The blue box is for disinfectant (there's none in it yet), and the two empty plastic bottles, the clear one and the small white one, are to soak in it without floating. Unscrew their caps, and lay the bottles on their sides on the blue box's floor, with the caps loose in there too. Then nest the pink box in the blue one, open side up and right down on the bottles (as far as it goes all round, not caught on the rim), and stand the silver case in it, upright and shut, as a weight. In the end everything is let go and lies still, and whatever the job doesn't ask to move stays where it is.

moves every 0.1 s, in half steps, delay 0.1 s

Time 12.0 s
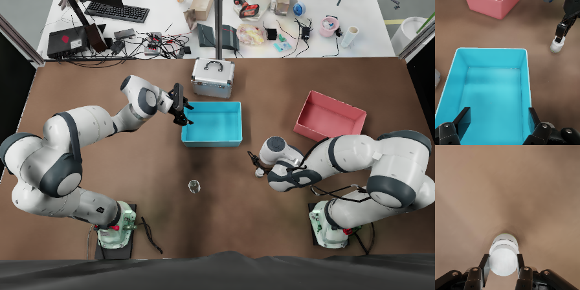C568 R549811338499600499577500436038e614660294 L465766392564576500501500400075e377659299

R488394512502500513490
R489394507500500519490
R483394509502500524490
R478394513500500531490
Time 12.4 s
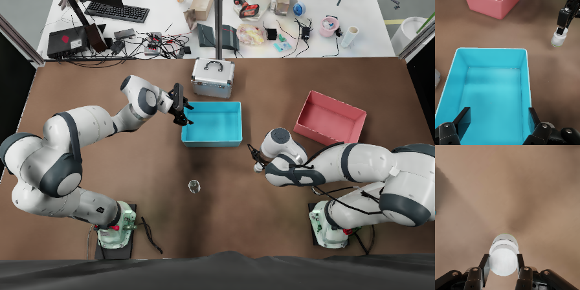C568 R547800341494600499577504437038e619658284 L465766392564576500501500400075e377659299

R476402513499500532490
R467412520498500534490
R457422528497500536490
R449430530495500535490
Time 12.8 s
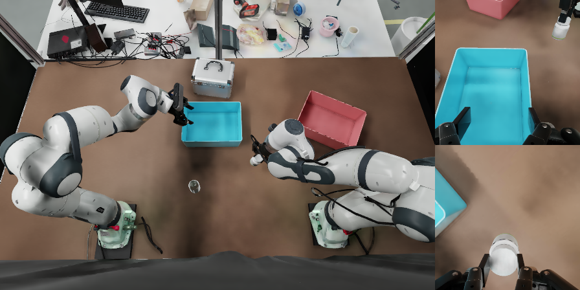C568 R542785346477597501575518437038e626658275 L465766392564576500501500400075e377659299

R436444541497500536490
R426456549496500537490
R421468553497500536490
R414486561497500536490
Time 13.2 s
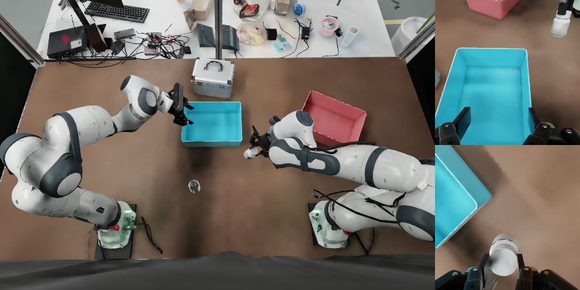C568 R535776352460592501571531437038e628658276 L465766392564576500501500400075e377659299

R410502567495502535490
R408512571495502535490
R408520575495502535490
R406522579495502535490
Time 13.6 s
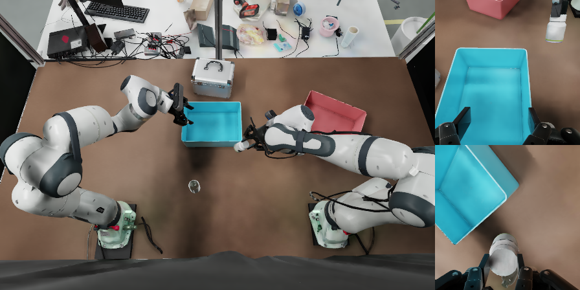C568 R527773359446584500565543437038e625658283 L465766392564576500501500400075e377659299

R409520578497502533490
R409518578497500533490
R405516576495500535490
R408514575495500535490
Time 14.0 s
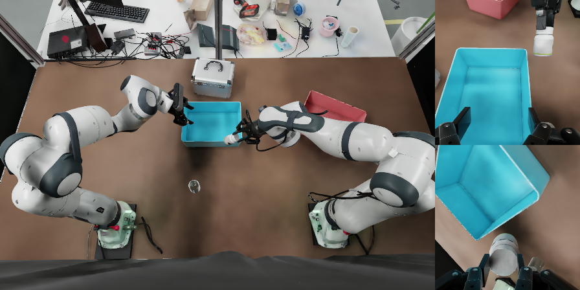C568 R514775369431572500556554437038e616660296 L465766392564576500501500400075e377659299

R409514578496500530490 L504506500
R411516582498500527490 L509510501501500503500
R414514581497502524490 L512514500
R412516580497502517490 L529536501500498507500
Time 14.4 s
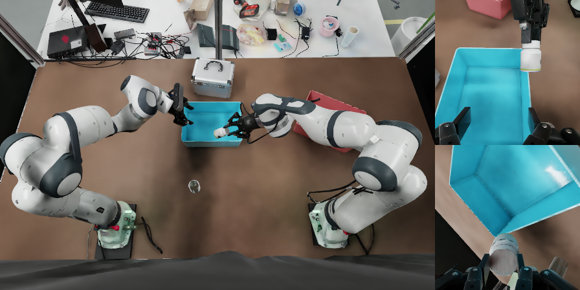C568 R503775379421561499548561437038e609664306 L465767392564576500500500400075e377659299

R412518580497502512490 L545556504501498510500
R430516563498502508490 L544556508499498509500
R441514551497502505490 L551568512498498511500
R453514539 L551570517498498511500
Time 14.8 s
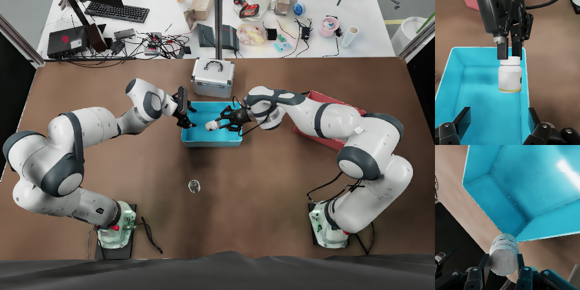C568 R494776388418557500545564437038e603669315 L469770390563578501500501400075e379660301

R460512532 L551566524498498511500
R469512521 L552560526499500509500
R478512513 L549552527499500509500
R482514506 L545544530500500507500
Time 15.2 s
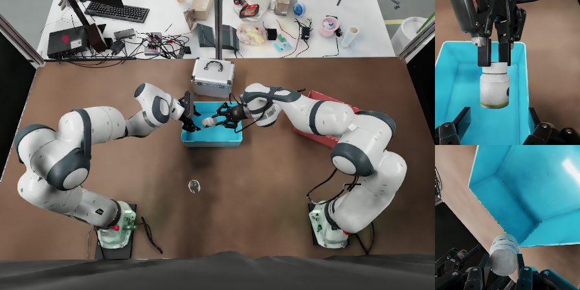C568 R490776392417556500543565438038e601671318 L473777389560580500501500400075e381661305

R486514503 L540538526500500507500
R487512502 L537534524501498505500
R487512502 L535532523
R489512503 L533530522501500505500
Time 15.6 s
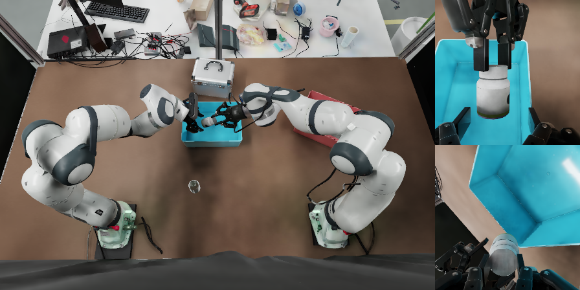C568 R489777392417556500543565437038e600672318 L476781390558581500501500400075e384663310

R492510502 L533530522
R498508503 L532530524
R501502503 L529526525
L528522524
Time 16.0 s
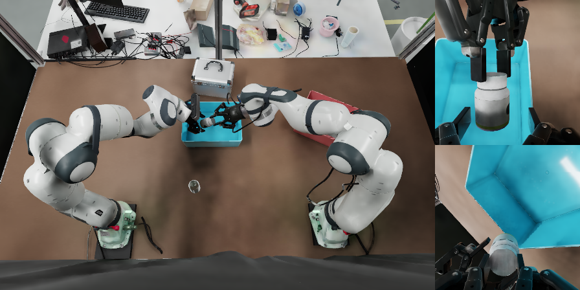C568 R488778393417556500543563436038e599673319 L478783390558582500500500400075e385664311

R503496499 L524518522
R501496498 L524516522
R502496497 L523516521
R502496497 L523516521
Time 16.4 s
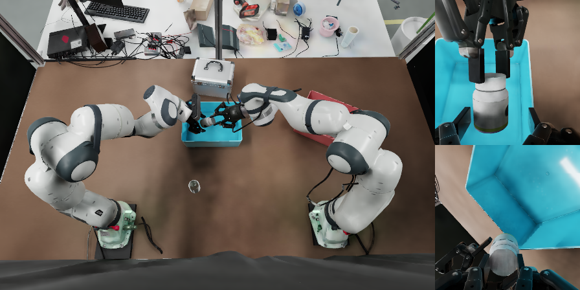C568 R488778393417556500543563436038e599673319 L478784390557582500500500400075e385664312

R502498497 L519516519
R502498497 L515516514
R502498497 L507512509
R502498497 L500504504
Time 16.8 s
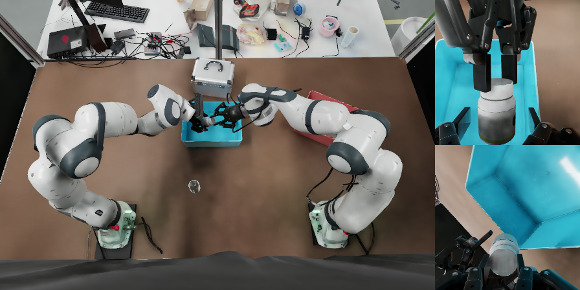C568 R488778393417556499544563436038e599673319 L481786392556583501501500400075e386666315

R502498497 L497498501
R504498498 L495492497
R502498497 L493492496
R504498498 L493492496
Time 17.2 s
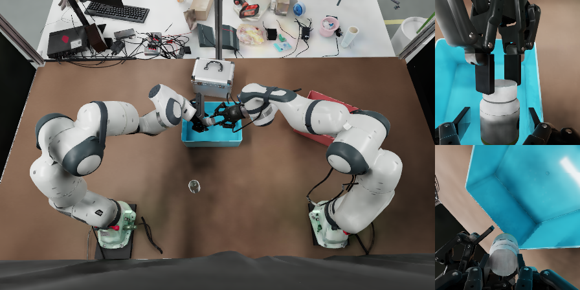C568 R488778393417556499544563436038e599673319 L482787393556583501501500400075e387667317

R502498497 L493494496
R502498497 L493494496
R504498498 L494494494
R504498498 L494494494
R504498498 L495494492
R501498498 L495496492
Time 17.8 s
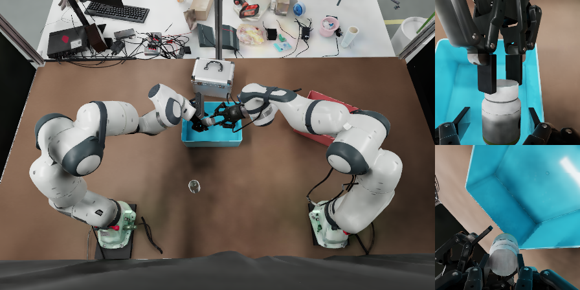C568 R488778393417556499544563436038e599673319 L482786394557582501501501400075e387666317

L493500491
L493502491
L495504492
L496502495
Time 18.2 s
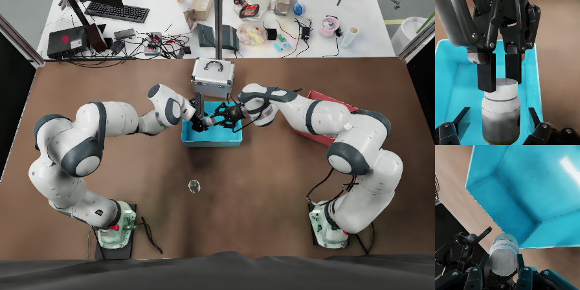C568 R488778393417556499544563436038e599673319 L481786393556583501501501400075e387666316

hold
hold
hold
hold
